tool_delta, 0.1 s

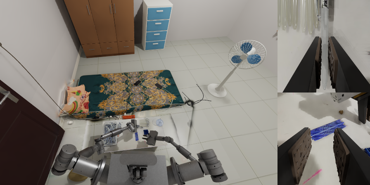R 77 1392 440, -74 62 26, 34 0 94, 24. L -1 1476 590, 31 92 24, 3 25 -97, 7. Camera 1498, 1 79 62, 100 -1 0

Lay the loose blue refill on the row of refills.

R500500500500500500499 L500500500500500500515
